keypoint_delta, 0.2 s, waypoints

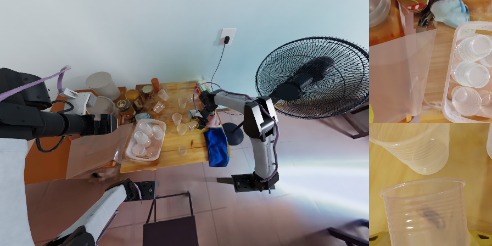R 81 606 303, -58 71 -40, -39 19 90, 54. L -301 351 173, -2 89 46, 100 -1 6, 93. Camera 638, 3 89 46, 100 -3 0

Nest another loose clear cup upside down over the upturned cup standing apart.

R502425495526535524524520515 L500500500505501500496500500
